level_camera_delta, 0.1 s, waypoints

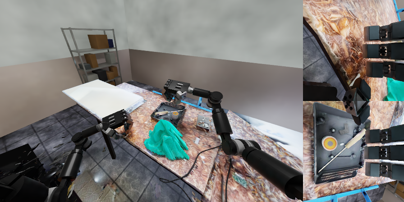R 134 429 631, 2 99 14, 40 12 -91, 18, tips -113 -70 126, -94 -93 123, -71 -111 123, -47 -128 115. L -162 577 476, 26 96 12, 48 -23 85, 13, tips -108 74 124, -91 89 114, -66 106 119, -44 125 113. Base. Camera 600, 0 55 83, 100 0 0

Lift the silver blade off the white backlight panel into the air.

R499500500500499500499t500500500i500500500m500500500r501501500 L504512504500500500499t500500500i500500500m500499500r500500500 B500500500
